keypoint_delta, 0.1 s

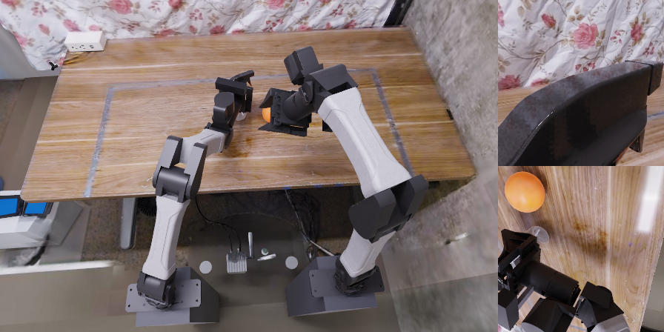R 32 616 466, -33 89 32, -5 32 -95, 56. L -29 803 714, 28 7 96, 96 1 -28, 59. Camera 873, 0 88 47, 100 0 0

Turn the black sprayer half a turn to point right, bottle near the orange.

R501500501501501496502499505 L497524500498511497508511497
